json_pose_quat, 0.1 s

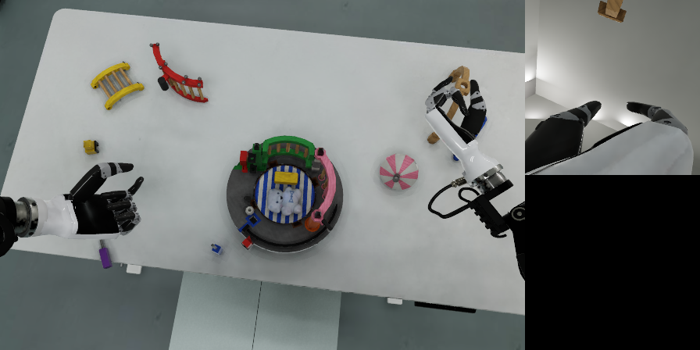R 576 -315 145, 96 -28 5, 28 91 -31, 29, tips -25 134 201, -32 180 214, -39 127 163, -60 130 156, -82 134 150. L 357 237 148, 84 -53 -12, -22 -13 -97, 35, tips 28 112 189, 30 183 200, 37 127 148, 58 132 142, 80 136 135. Camera 184 -1 773, 29 4 -96, 9 -100 -1
{"right": {"position": [0.576, -0.315, 0.145], "rotation": [0.690, -0.012, 0.691, -0.215], "gripper": 0.029, "thumb": [-0.025, 0.134, 0.201], "index": [-0.032, 0.180, 0.214], "middle": [-0.039, 0.127, 0.163], "ring": [-0.060, 0.130, 0.156], "little": [-0.082, 0.134, 0.150]}, "left": {"position": [0.357, 0.237, 0.148], "rotation": [0.251, -0.436, 0.608, -0.614], "gripper": 0.035, "thumb": [0.028, 0.112, 0.189], "index": [0.030, 0.183, 0.200], "middle": [0.037, 0.127, 0.148], "ring": [0.058, 0.132, 0.142], "little": [0.080, 0.136, 0.135]}}

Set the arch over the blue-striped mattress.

{"right": {"position": [0.570, -0.326, 0.103], "rotation": [0.641, 0.069, 0.746, -0.168], "gripper": 0.035, "thumb": [-0.025, 0.135, 0.201], "index": [-0.032, 0.179, 0.214]}, "left": {"position": [0.357, 0.238, 0.148], "rotation": [0.251, -0.437, 0.608, -0.614], "gripper": 0.039, "index": [0.030, 0.182, 0.200]}}
